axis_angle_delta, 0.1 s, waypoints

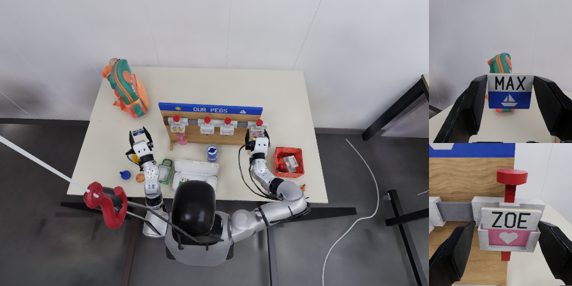R 391 -208 217, 100 4 0, 4 -100 -1, 63. L 346 271 258, 88 41 23, 42 -91 0, 47. Camera -107 -45 1069, 46 1 -89, 4 -100 1

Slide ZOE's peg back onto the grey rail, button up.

right position: -0.1 0.9 0.0; rotation: -0.11 0.07 0.99 2.1; gripper: 6.3
left position: -0.1 0.0 0.0; rotation: 0.52 0.45 0.72 0.2; gripper: 0.2
